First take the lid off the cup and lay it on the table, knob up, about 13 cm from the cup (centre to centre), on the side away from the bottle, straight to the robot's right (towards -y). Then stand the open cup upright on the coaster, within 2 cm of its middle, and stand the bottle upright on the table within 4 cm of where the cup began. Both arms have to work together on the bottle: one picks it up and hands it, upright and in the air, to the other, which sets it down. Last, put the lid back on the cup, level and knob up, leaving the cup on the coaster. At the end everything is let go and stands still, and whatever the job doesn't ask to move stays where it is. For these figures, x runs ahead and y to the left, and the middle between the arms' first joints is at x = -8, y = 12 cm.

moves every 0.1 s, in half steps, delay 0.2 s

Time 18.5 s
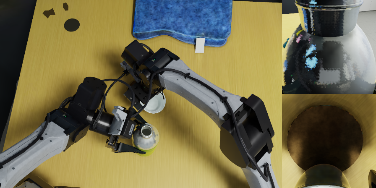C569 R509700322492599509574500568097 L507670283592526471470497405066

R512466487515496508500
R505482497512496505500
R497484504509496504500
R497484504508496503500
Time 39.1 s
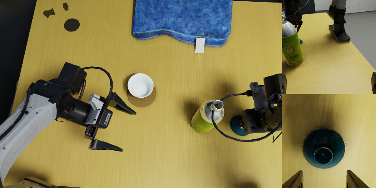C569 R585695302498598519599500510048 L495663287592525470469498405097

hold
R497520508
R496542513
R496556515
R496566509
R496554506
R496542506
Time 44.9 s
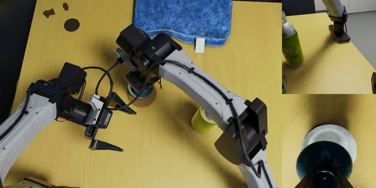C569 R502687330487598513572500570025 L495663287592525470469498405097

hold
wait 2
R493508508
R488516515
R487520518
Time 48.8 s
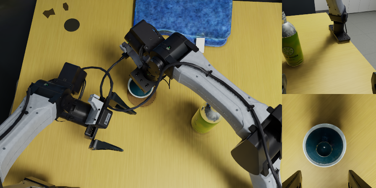C569 R504677329480596521572500569051 L495663287592525470469498405097

R499488498
hold
R499504498
R499506498
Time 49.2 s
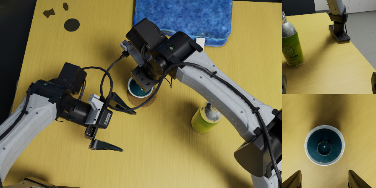C569 R504674329478595523572500569051 L495663287592525470469498405097

R499506498
R499506498
hold
hold
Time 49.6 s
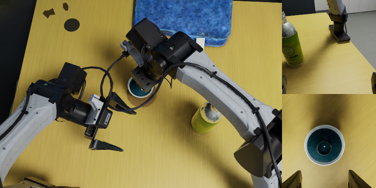C569 R504674329479595523572500570051 L495663287592525470469498405097

hold
hold
hold
hold
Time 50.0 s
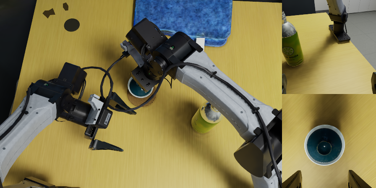C569 R504675329479595523572500570051 L495663287592525470469498405097

hold
hold
hold
hold
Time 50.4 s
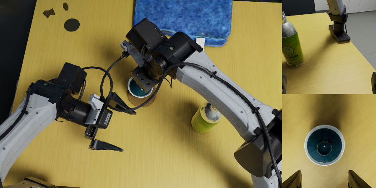C569 R504675329479595523572500570051 L495663287592525470469498405097

done
